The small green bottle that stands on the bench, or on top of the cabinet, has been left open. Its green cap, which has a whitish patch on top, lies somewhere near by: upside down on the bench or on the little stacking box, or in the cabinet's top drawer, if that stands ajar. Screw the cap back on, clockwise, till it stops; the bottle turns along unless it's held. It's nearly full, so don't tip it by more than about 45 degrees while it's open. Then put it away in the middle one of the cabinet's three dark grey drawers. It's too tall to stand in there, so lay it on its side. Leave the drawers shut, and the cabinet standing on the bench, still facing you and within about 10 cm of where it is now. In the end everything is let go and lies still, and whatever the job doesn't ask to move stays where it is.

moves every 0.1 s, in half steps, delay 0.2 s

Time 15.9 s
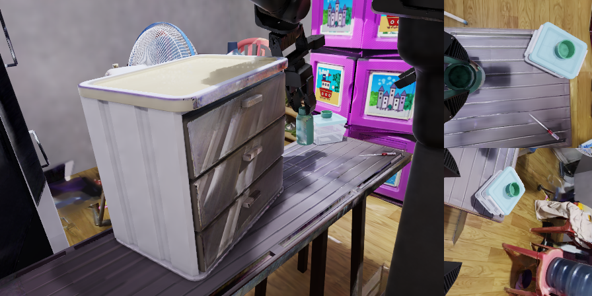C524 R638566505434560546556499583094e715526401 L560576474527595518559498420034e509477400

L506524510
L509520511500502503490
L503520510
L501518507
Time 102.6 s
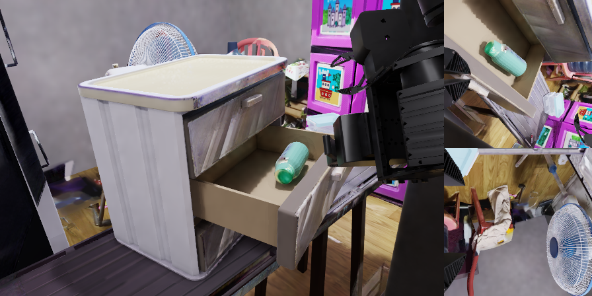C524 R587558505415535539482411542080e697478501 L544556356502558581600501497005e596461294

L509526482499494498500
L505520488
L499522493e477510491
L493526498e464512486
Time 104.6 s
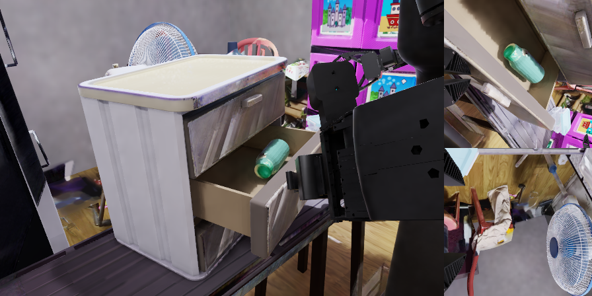C524 R587558505415535539482411542080e697478501 L532568360499558581600500501005e578468288

L473498521
L476496518
L477496517
L474498519
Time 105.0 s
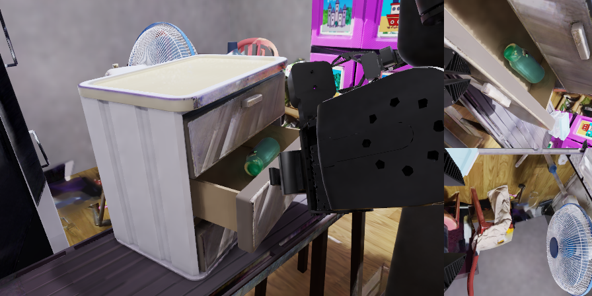C524 R587558505415535539482411542080e697478501 L527568363499558581600500501005e574469288

L473498521
L473498521
L473498521
L477496519
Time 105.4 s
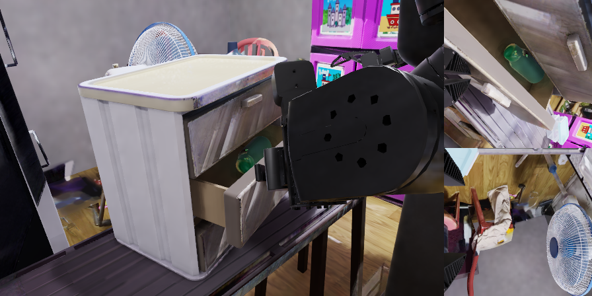C524 R587558505415535539482411542080e697478501 L522568366499558581600500501005e570471288

L479496518
L476496518
L474498519
L476498518
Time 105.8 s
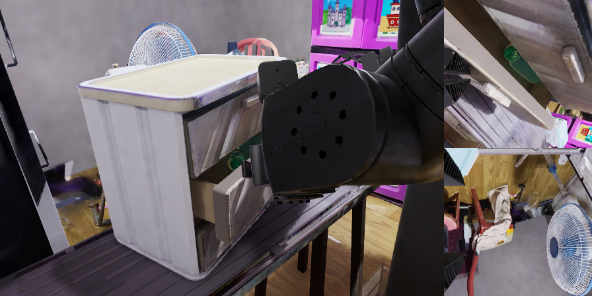C524 R587558505415535539482411542080e697478501 L518568369499558581600500501005e567472288

L478498514
L479498513
L481498511e479502503
L487498509e484498503
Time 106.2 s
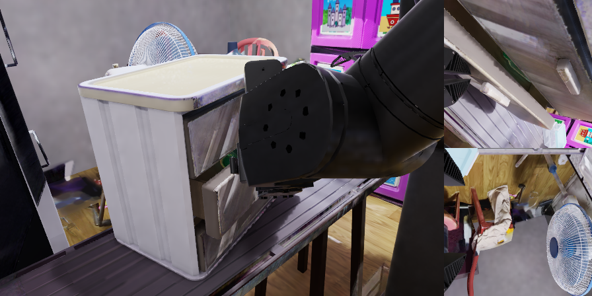C524 R587558505415535539482411542080e697478501 L514568372499558581600500501005e563473288

L490500506
L488500508
L487500506
L487498506
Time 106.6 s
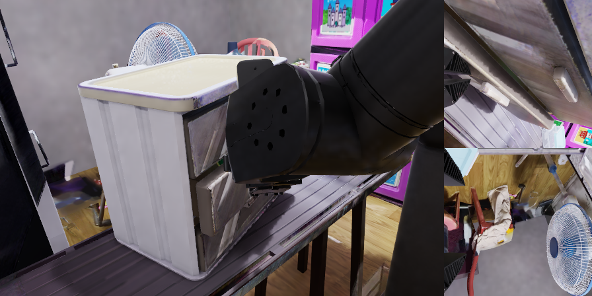C524 R587558505415535539482411542080e697478501 L512568374499558581600500501005e560474288

L487498506
L488498508
L488498508
L488498508
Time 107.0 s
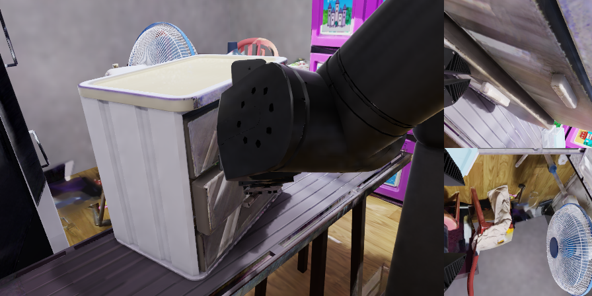C524 R587558505415535539482411542080e697478501 L510568375499558581600500501005e559474288

L488498508
L490498506
L490498506
L490498506
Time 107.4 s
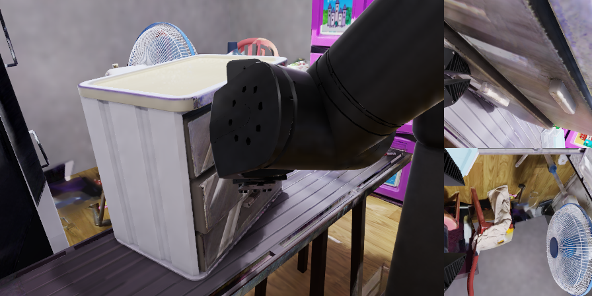C524 R587558505415535539482411542080e697478501 L509568376499558581600500501005e557475289

L490498506
L490498506
L487498506
L490498506
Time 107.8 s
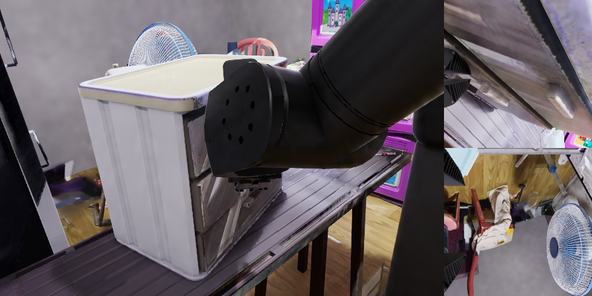C524 R587558505415535539482411542080e697478501 L507568377499558581600500501005e556475289

L493498504
L494498502
L496498501
L496498501
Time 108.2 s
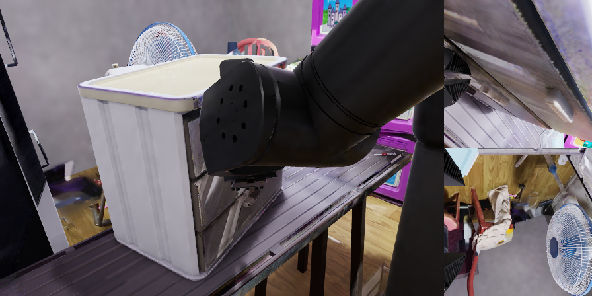C524 R587558505415535539482411542080e697478501 L506568378499558581600500501005e556475289

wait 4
L508496494500500500540
L517492489500500500540
L520490486501498502537
L518492484500498500520
L521492487500500500509
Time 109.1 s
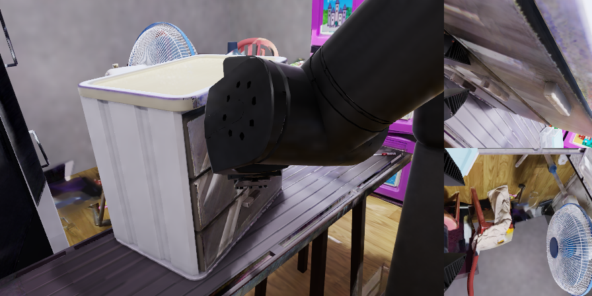C524 R587558505415535539482411542080e697478501 L508567376499558582600500501035e558474289

L522494489
L519498489
L521494487
L525488486
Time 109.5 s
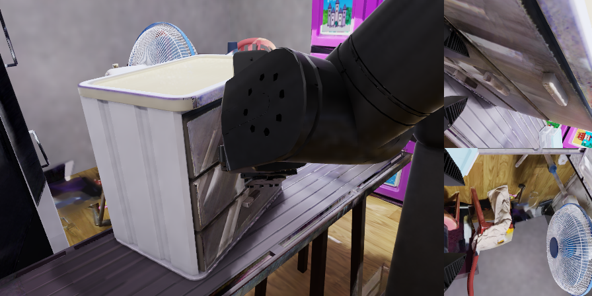C524 R587558505415535539482411542080e697478501 L510565374498557582600501502049e562472288

L527486485
L527484485
L527484485
L521490490
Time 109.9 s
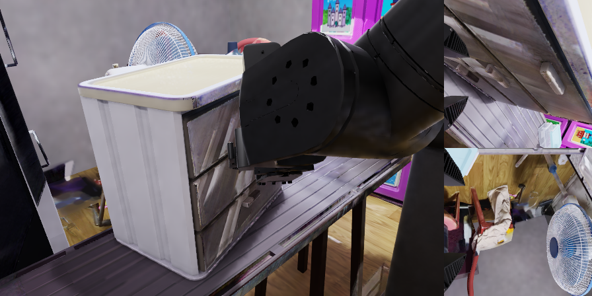C524 R587558505415535539482411542080e697478501 L514562372498557582600501502049e566469288

L512498495
L507500499
L507500499
L507502499
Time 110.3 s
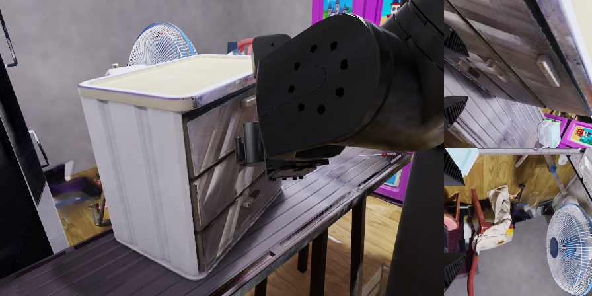C524 R587558505415535539482411542080e697478501 L516560370498557582600501502049e569467289

L507502499
L504502499
hold
hold
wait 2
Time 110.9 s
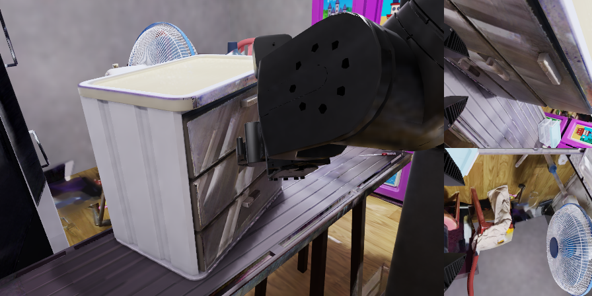C524 R587558505415535539482411542080e697478501 L517560370498558582600501501049e569467289

hold
hold
hold
hold
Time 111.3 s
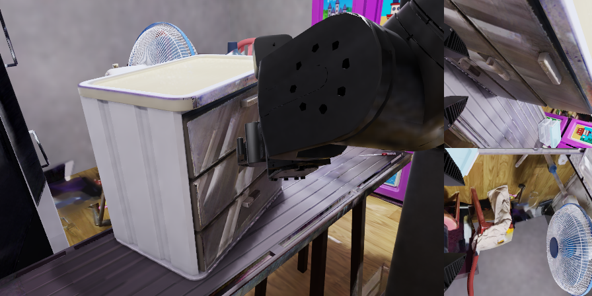C524 R587558505415535539482411542080e697478501 L517560370499558582600501501049e569467289

hold
hold
hold
hold
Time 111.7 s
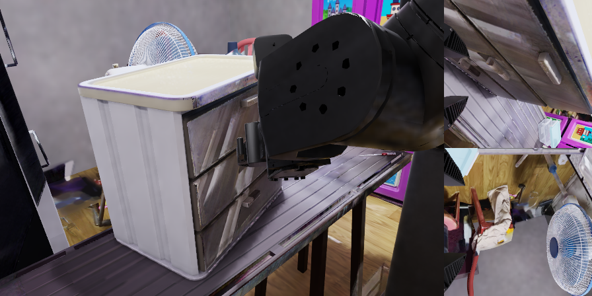C524 R587558505415535539482411542080e697478501 L517560370499558582600501501049e569467289

hold
hold
hold
hold
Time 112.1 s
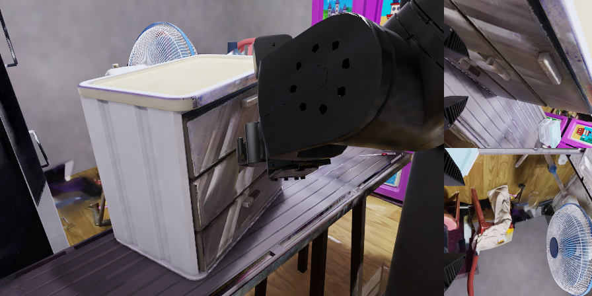C524 R587558505415535539482411542080e697478501 L517560370499558582600501501049e569467289

done
